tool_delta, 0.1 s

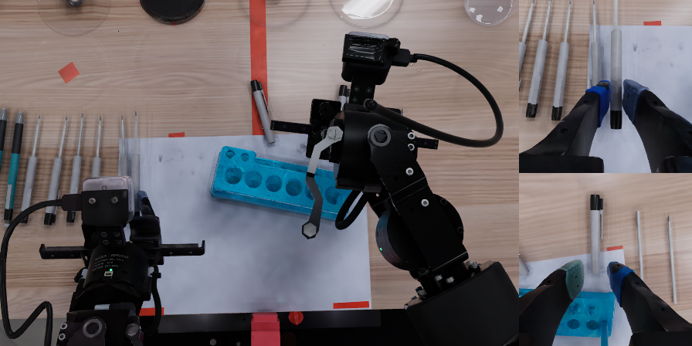R 101 652 140, 5 95 29, 99 -1 -12, 20. L -138 659 59, -2 71 71, 100 0 2, 9. Camera 698, 0 99 13, 100 0 0

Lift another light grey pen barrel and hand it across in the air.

R490496521500499501501 L486504512500499500491
